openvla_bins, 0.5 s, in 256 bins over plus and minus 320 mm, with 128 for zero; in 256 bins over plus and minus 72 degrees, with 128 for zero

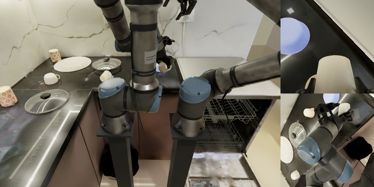R 137 -362 728, -38 50 78, 59 78 -22, 88. L 165 -182 1082, 36 55 75, 75 31 -58, 66. Camera 579, -3 -82 -57

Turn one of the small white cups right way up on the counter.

128 128 128 128 128 128 255 130 133 132 109 119 111 77
